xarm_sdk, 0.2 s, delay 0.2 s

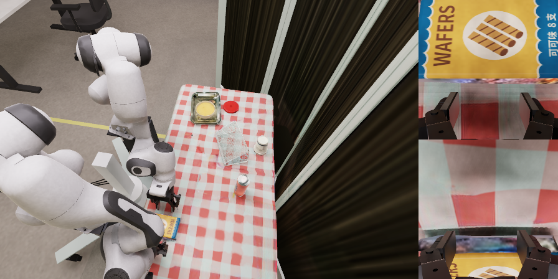R 318 -324 41, 0 42 -91, -100 -1 -1, 55. L 314 -180 39, 0 -42 -91, -100 0 0, 55. Camera 554 -424 1023, -10 54 -83, 98 19 0
right.set_servo_cartesian([317.7, -324.0, 41.5, -179.6, 24.8, -89.1])
right.set_gripper_position(550)
left.set_servo_cartesian([313.7, -179.6, 38.6, -180.0, -25.1, -90.0])
left.set_gripper_position(547)

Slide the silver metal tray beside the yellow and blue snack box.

right.set_servo_cartesian([353.8, -361.9, 127.0, -179.6, 25.0, -89.3])
right.set_gripper_position(850)
left.set_servo_cartesian([315.2, -118.6, 96.5, -182.9, -23.3, -82.1])
left.set_gripper_position(447)
